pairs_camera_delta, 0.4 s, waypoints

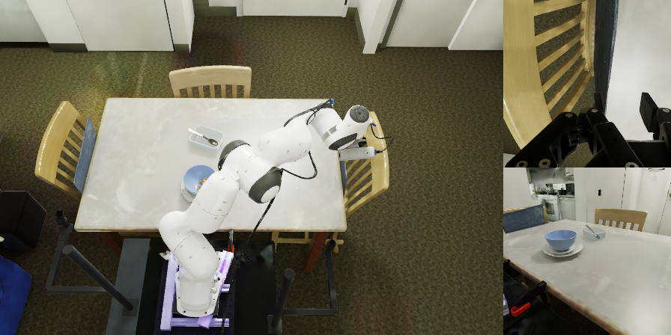R 399 -79 1640, 10 30 95, -99 6 9, 40. Camera 1563, 1 -54 -84

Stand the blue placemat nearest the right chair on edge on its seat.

position x=+2 y=-1 z=+2 rotation rx=+0.1 ry=+0.1 rz=+0.0 grip=+1
